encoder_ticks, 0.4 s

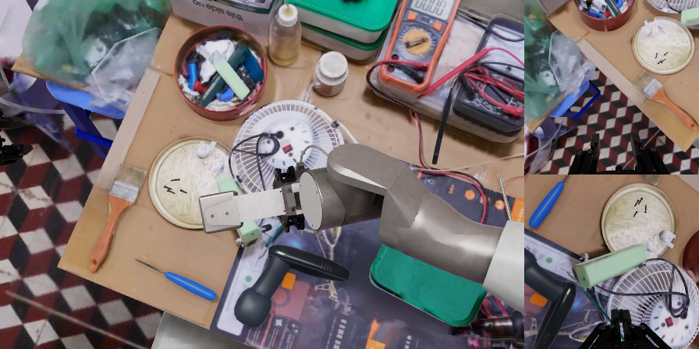R joints 69 19 -104 -95 13 42 40, 327 66 115, 7 29 -96, 88 43 19, 4. L joints -15 108 65 -104 -59 -4 -28, 291 441 173, 38 -37 -85, -71 -71 0, 37. Camera 132 26 1097, 22 7 -97, 31 -95 0
2830,2260,867,965,2196,2521,2509,4,1877,3281,2792,860,1372,2006,1731,37

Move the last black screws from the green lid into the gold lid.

2708,2084,934,1136,2180,2534,2423,0,1877,3281,2792,860,1372,2006,1731,38
